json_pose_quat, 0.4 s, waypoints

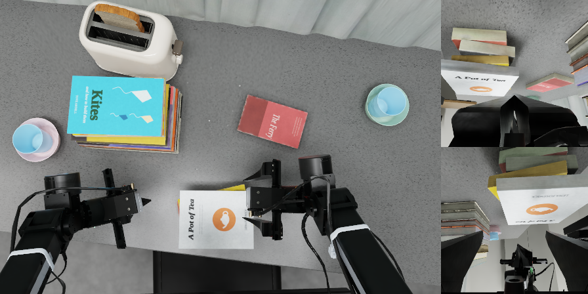R 271 -88 146, -2 75 -66, -100 4 7, 83. L 268 148 149, 14 -75 -65, 98 22 -3, 0. Camera 310 -9 961, 10 -2 -99, -1 -100 2
{"right": {"position": [0.271, -0.088, 0.146], "rotation": [0.276, -0.620, 0.666, 0.310], "gripper": 0.083}, "left": {"position": [0.268, 0.148, 0.149], "rotation": [0.319, 0.562, 0.712, -0.275], "gripper": 0.000}}

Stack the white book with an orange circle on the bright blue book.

{"right": {"position": [0.217, -0.131, 0.116], "rotation": [0.279, -0.629, 0.658, 0.305], "gripper": 0.084}, "left": {"position": [0.222, 0.102, 0.117], "rotation": [0.312, 0.586, 0.696, -0.271]}}
